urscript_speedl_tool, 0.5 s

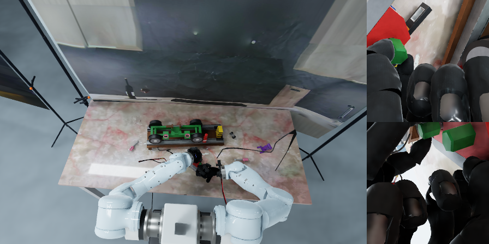R 93 1232 422, -46 79 41, 89 42 19, 0, tips -11 -137 199, 4 -142 175, -6 -127 125, 12 -123 117, 18 -112 91. L 68 1213 494, 2 100 0, 67 -1 74, 14, tips -2 133 207, 11 145 193, 4 121 123, 13 120 110, 29 119 94. Camera 1274, 0 84 54, 100 0 0

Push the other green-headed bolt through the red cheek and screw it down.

speedl(in_tool([0.000, 0.000, 0.000, 0.00, 0.00, 0.00]), a=5) # right
rq_move(255) # right
set_thumb([0.000, 0.000, 0.000]) # right
set_index([0.000, 0.000, 0.000]) # right
set_middle([0.000, 0.000, 0.000]) # right
set_ring([0.000, 0.000, 0.000]) # right
set_little([0.000, 0.000, 0.000]) # right
speedl(in_tool([0.001, -0.006, 0.005, 0.00, 0.01, 1.74]), a=5) # left
rq_move(255) # left
set_thumb([0.000, 0.000, 0.000]) # left
set_index([0.000, 0.000, 0.000]) # left
set_middle([0.000, 0.000, 0.000]) # left
set_ring([0.000, 0.000, 0.000]) # left
set_little([0.000, 0.000, 0.000]) # left
